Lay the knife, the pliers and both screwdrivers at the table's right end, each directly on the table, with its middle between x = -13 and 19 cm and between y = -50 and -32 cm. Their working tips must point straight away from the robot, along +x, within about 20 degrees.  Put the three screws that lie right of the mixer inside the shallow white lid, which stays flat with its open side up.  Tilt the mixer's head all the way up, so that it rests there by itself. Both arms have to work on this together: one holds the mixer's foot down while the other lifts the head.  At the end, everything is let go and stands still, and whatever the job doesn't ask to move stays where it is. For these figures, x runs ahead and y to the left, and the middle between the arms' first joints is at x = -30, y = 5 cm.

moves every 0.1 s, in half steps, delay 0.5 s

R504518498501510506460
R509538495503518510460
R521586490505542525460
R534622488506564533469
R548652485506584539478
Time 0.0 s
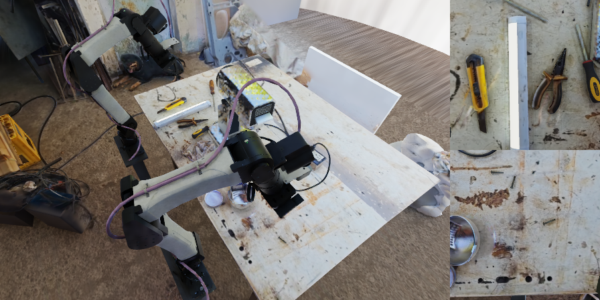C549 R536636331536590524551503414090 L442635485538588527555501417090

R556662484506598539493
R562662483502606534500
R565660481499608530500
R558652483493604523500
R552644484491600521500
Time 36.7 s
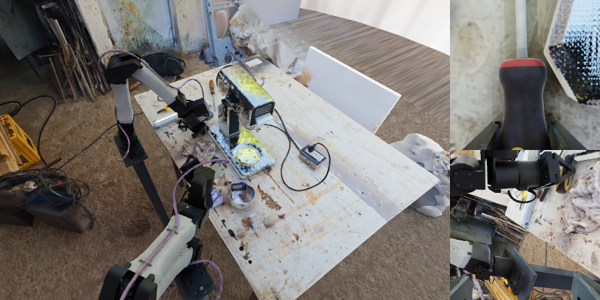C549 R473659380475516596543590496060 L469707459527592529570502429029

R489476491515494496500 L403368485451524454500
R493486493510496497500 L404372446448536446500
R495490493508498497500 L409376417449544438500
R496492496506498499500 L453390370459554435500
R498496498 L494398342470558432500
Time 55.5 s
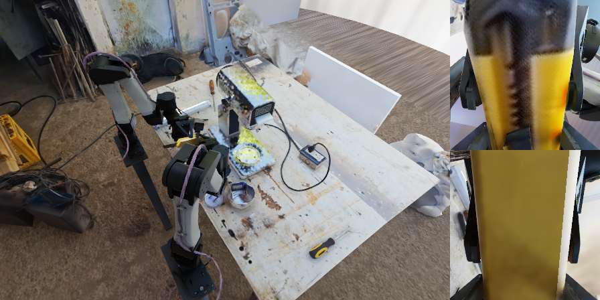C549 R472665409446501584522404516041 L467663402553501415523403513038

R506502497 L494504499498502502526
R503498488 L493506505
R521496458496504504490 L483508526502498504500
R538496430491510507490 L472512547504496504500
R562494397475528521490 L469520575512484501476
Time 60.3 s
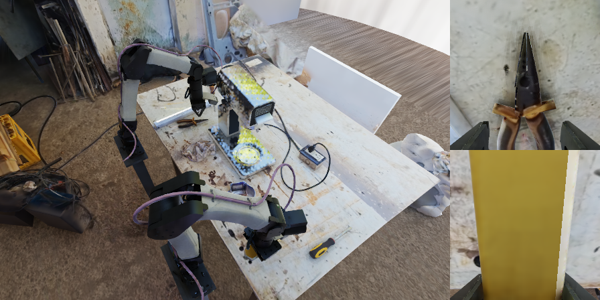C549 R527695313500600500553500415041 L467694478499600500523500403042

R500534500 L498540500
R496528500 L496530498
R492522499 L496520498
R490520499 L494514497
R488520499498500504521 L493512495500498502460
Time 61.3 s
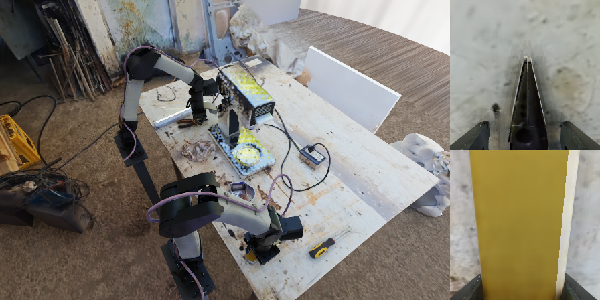C549 R528705313501600500553500415042 L467707478500600500524500403023

R500454498 L489490495
R500428498 L487478494
R503394508507500493500 L487448494
R498374520515500490500 L487418492
R480364554538498482500 L484378480493498487490
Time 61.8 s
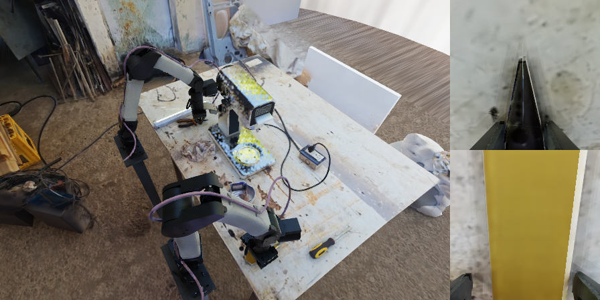C549 R526707313499600500552500415061 L467708478500600500525500403023

R466360583559496477500 L489344471492496469490
R457360614580490471500 L476324443483496442490
R454356632593484465500 L460328415472496426490
R442376648601474465529 L453344388466504415490
R425398656602464468529 L468348377465510405490
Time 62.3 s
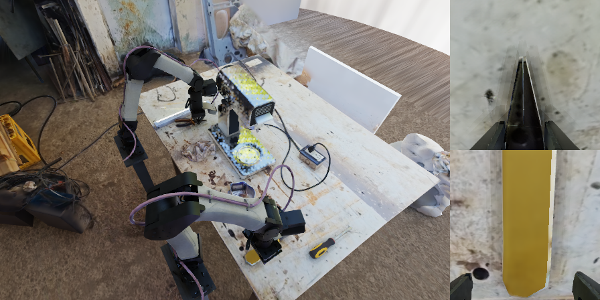C549 R528690315507600506552501415061 L464704477497600498525499403023

R401438658603450478516 L508364364465522401490
R393454655603444482500 L537376355468528398490
R398458645596438485500 L572396345463538401490
R406450634590436488500 L591404338461544403490
R424436618580440489500 L599402344458548409490
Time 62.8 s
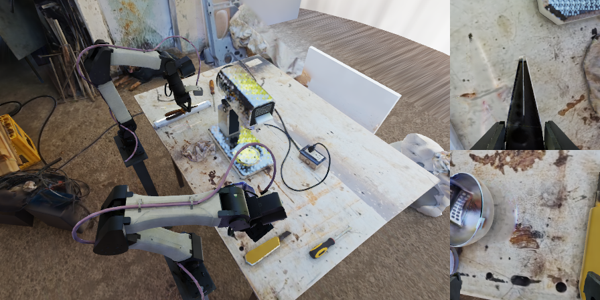C549 R518668337526580555563529428089 L455674463538592488524477406023

R434434603572442490500 L600392355456550410490
R443432590566446490500 L596378366456554412490
R446434580560448489500 L590372370457558416490
R445432574558448487500 L577370374461560421490
R441430572558446485500 L563370376463562423490
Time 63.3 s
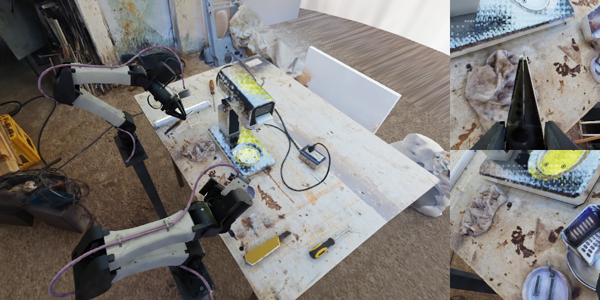C549 R495671362497541591580555478089 L461667432569560459490452413023

R447428558554452482500 L541376404470552430490
R452430549552456482500 L526378433477540437490
R470428533547470479500 L514378463487526442490
R485430522541482479500 L508390481494516451490
R493440509533490480500 L503412490496510461490
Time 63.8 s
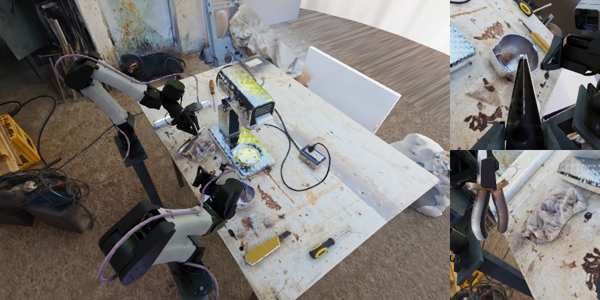C549 R485672376468520593575564512089 L475663410565529430457438434023

R493456507522492484500 L501430492498508468490
R497468506516494488500 L501436492500508470490
R497474506513496489500 L501438494499508472490
R497476506513498491500 L501448494501506476490
R499476506511498491500 L500460496500504482490
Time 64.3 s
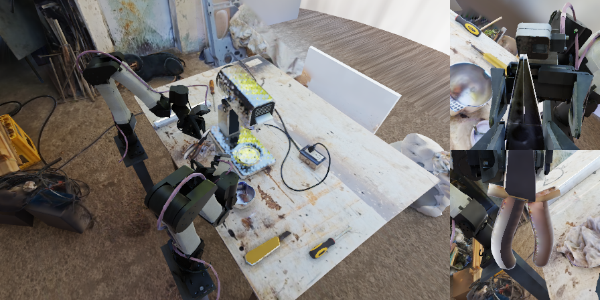C549 R478667383450504586571558539089 L480656400556509417437440451023

R499478506511498493500 L498476498501502488490
R502484504507498495500 L498486500501500494490
R500490502 L498492500
L500496500
hold
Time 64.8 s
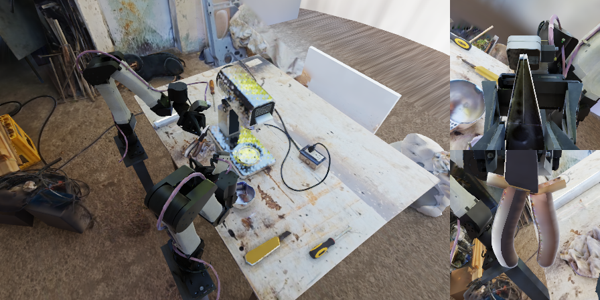C549 R478665384448502586572555542089 L480650399553503415429446454023

hold
L502502502
L502502502
hold
L502502502
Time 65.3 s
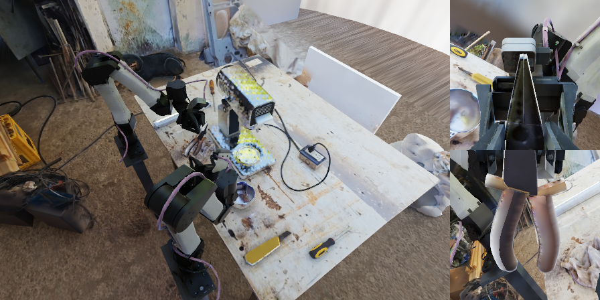C549 R478663384448501585573552545089 L480648399553501415427449454023

L502504502
L502504500
hold
R493502509
R488502517
R480502536
R478506550
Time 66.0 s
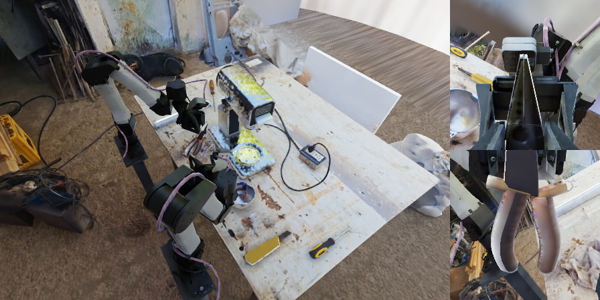C549 R478663384448500585573552545089 L480647399553501415427449454023

R481510556498508502500
R488512555498512502500
R494510548498514502500
R497508544498512500500
R502506532500510500500
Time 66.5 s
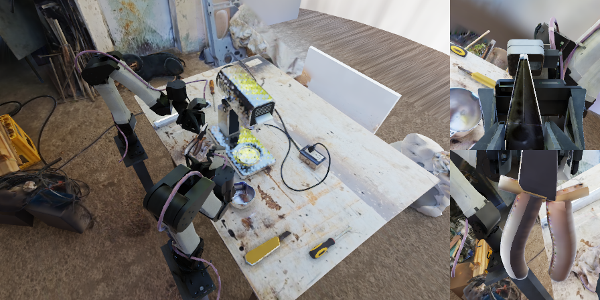C549 R473662387444500583571551548089 L480648399553502415428448454023

R501506522500506500500
R505508513
R505506507
R505506507500504500460
R505506505500504500460
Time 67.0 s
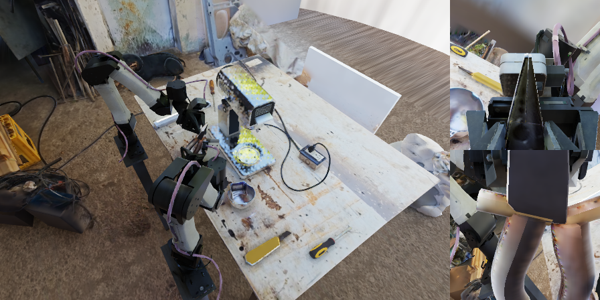C549 R469663396446501584572552546089 L480648399553502415428448454023

R500502502502500498460 L502502504
R496498500504498498460 L504502504
R496498500502498498460 L504502504
R496498500502498498460 L502502504
R494498499 L502502504500498500525
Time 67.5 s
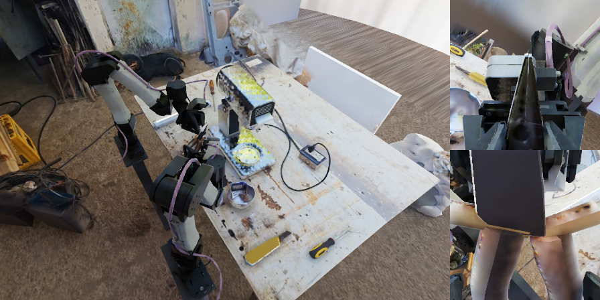C549 R470664398448502586573553543068 L479647398551502414427448455023

R496498500 L502502502500498500525
R498498496 L499502506500498500522
R511496491 L493506507
R534498468500510498490 L482508530500498504500
R553498444498516498490 L470512553499496508500
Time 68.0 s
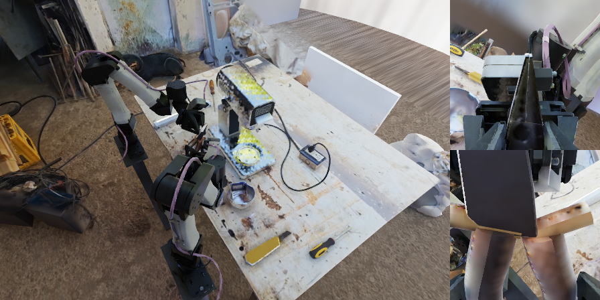C549 R470664398449502586574552543065 L479647398551502414427448455025

R576498416493532495490 L463526592496482520500
R586496403487542490490 L462542616492470533500
R588506406479552490490 L474564638486452551500
R587524413469556492490 L485580647482440564500
R588550416456560499490 L494594652479430572500
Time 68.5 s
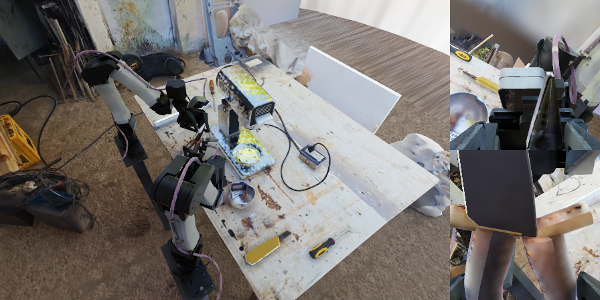C549 R470664396447502585573552544065 L481646402556501417428450451047

R595568412445564506490 L498604657477424576500
R608572400437570509490 L501602663479422576500
R615560391431572508490 L503594667481420574500
R622556373424572509490 L500596669483418573500
R617556363420568513490 L496606669483416575500
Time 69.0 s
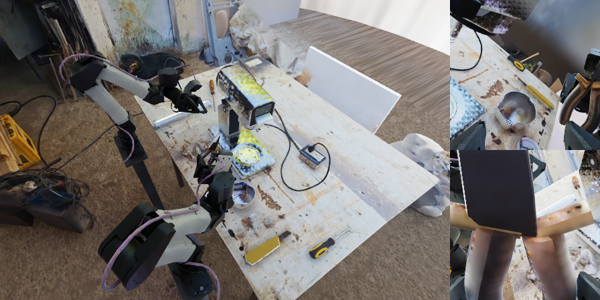C549 R488656377478507597590541518065 L479651435583511445463438431047

R602564353417560521490 L490610670483416577500
R586572347414552526490 L488606672485414577500
R557584342416542532490 L484602673487414575500
R533590337419534535490 L476600668489414575500
R515592335423526539490 L467602661489418575500
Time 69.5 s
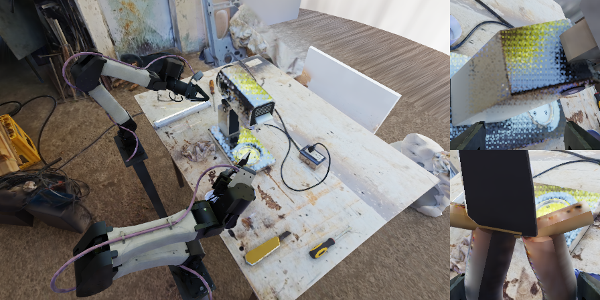C549 R512659360522536591587536465065 L482662467591539489521431431047

R505594335426522544490 L460602654491420575500
R501590337430514550490 L452602639491426575500
R499586337431510552490 L445600626493430574500
R498574347439504553490 L438594599494440568500
R492564358448502552490 L434586579493448564500
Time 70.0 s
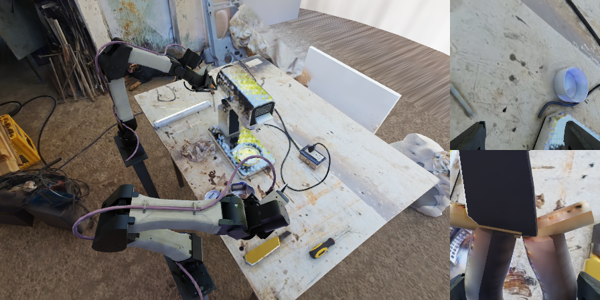C549 R532674329537580548562518423065 L487676507559574533580453462047

R482540395461500542490 L433570540490462551500
R472524426472500533490 L440556513489474539500
R465506458483498524490 L443546485486484531500
R465498474490500519490 L456538479487490523500
R464496484494502517490 L468536480488492517500
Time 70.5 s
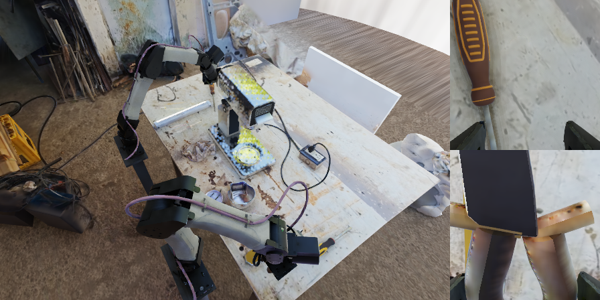C549 R538690303515598515553504415065 L488687536519584551598482493047

R463498488496504518490 L472536481488494513500
R463498490498504516490 L474536481486494513500
R463498490498504516490 L476536481489494511500
R467498492498504516490 L478534483489496511500
R472498495501502512490 L483524488491496507500
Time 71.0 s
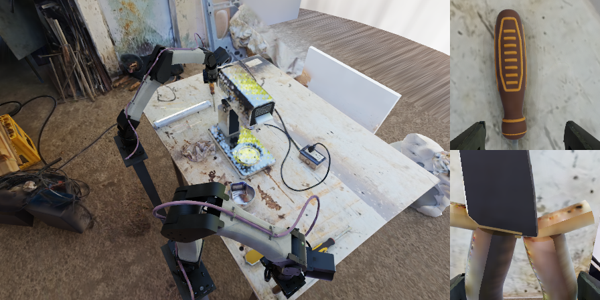C549 R541694293506600501554497416065 L483691542500585553600497505047

R482498500501502508490 L489516491495498505500
R488500501 L495508495
R494500501
hold
hold
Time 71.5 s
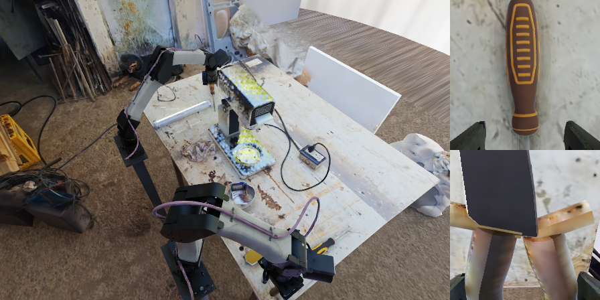C549 R538694291502600499553498415065 L481694540496587550600500507047

hold
hold
hold
hold
hold
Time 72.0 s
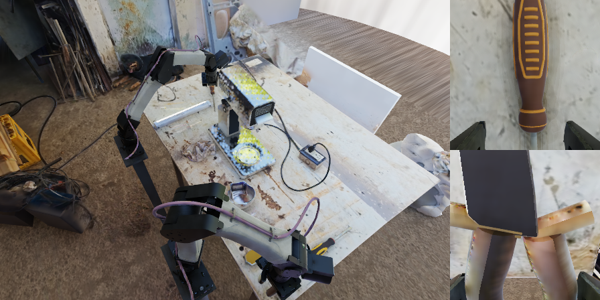C549 R536694291499600500553501415065 L480695539494587548600502508047

hold
R502510500500506500490 L501502512493498491500
R502522502500512500490 L499506524488496480500
R502542502500522500490 L502522534486496478500
R498562502500532500490 L507536541487496476500
R494568503500528502490 L520542535490500481500
R498562502500522500490 L529544526494502485500
R504548500500514498490 L532536520497504488500
R506540501498508496490 L524536521499504490500
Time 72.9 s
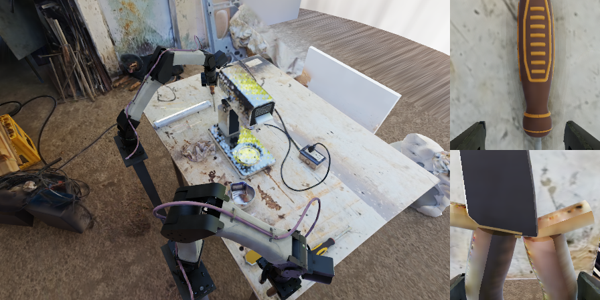C549 R537695291500600500549500413065 L477697542495589545599500511047

R502530500 L514534516497504494500
R498522502 L512524516499504494500
R496516502 L513512514499504494500
R494514503 L511512507499504494500
R492514503500502502518 L512512503496504496460
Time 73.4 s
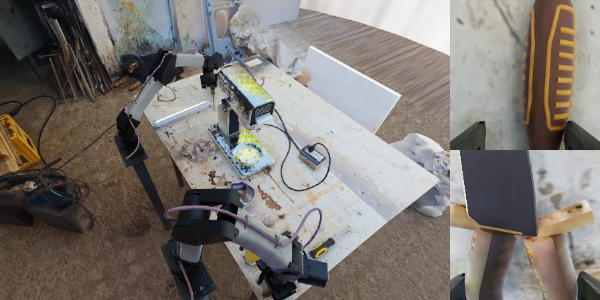C549 R536704291498600500539501408065 L478705547499591542599495513047

R490514503502502504518 L510512501496504496460
R487512505502502504517 L508512501496504496473
R492508503 L508512499495504495475
R494494503 L508508499496504496475
R498482502 L508506501496502498475
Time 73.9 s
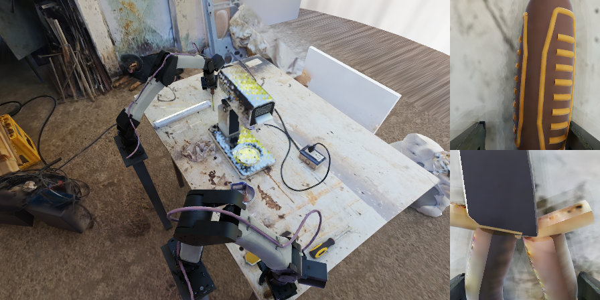C549 R537706291501600499538499407065 L479708549500590543599493513037

R500456502 L504494498
R500428500 L504480496
R498400514503492490478 L499450490
R495384528504482482478 L499422488496502498490
R468394571514458467488 L495402475497502492490
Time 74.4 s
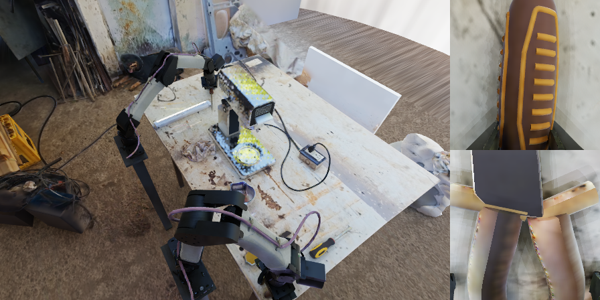C549 R536707291499600500537500407082 L479708550501590543599493512026

R451412611523434454500 L492388465500504484490
R432434647531410441500 L484386432499506472490
R429448663536396434500 L482378411501506458490
R436450670541390428500 L487376390503508442490
R446446671543386422500 L498380383502510430490
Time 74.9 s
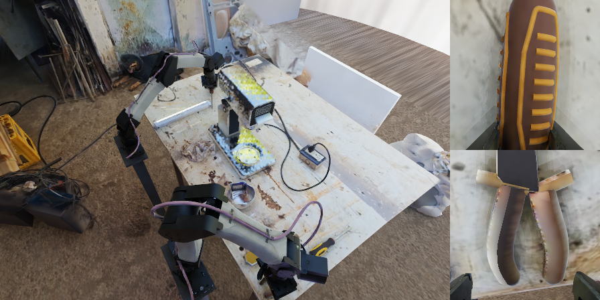C549 R536695293505600500539498408061 L480706549502592539599493512026

R450442671544386419500 L501386371501512422490
R448438671546386417500 L504388364498514417490
R446434669548388415500 L503388357496518417490
R446428667552390413500 L501388353494520417490
R449424661554394414500 L501390351491524418490
